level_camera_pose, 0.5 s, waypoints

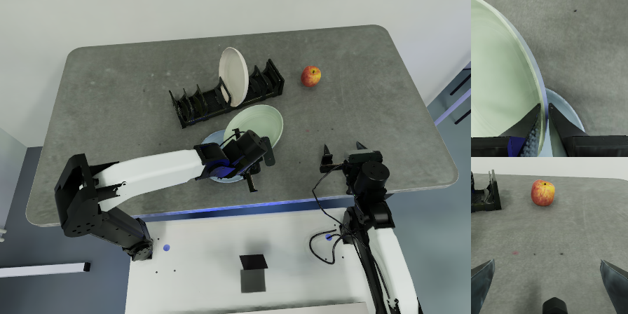R 310 730 417, -8 29 95, 100 -1 9, 94. L 42 703 366, 36 79 50, 24 44 -86, 6. Camera 831, -1 89 47, 100 1 0
R577683354492529595600499509094 L511676341536579550524544414006

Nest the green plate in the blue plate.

R577682354 L489686335522585548482552416000
